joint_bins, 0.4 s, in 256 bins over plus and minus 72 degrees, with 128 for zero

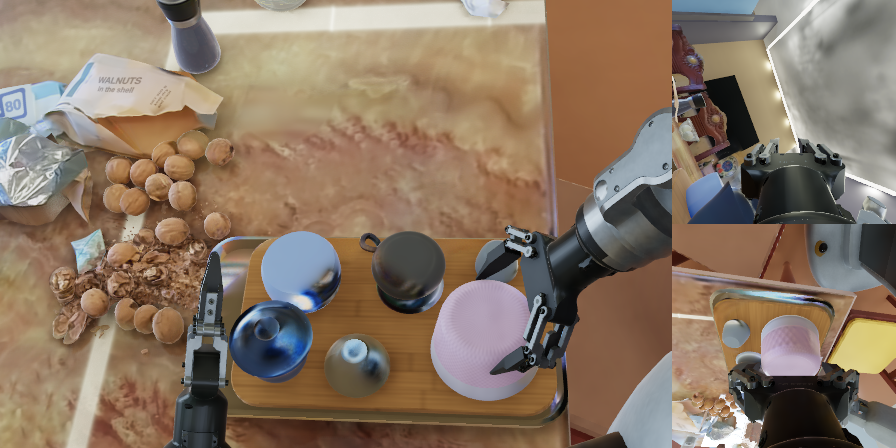R joints -139 -72 68 124 -82 7 -18, 304 60 99, 13 53 -83, -97 24 0, 102. L joints 94 -58 -29 -82 -100 2 72, 399 300 203, 75 -36 55, -62 -10 78, 33. Camera -42 226 853, 56 -6 -82, -27 -96 -11

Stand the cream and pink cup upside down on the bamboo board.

141 136 132 136 134 135 133 255 128 128 128 128 128 128 128 86
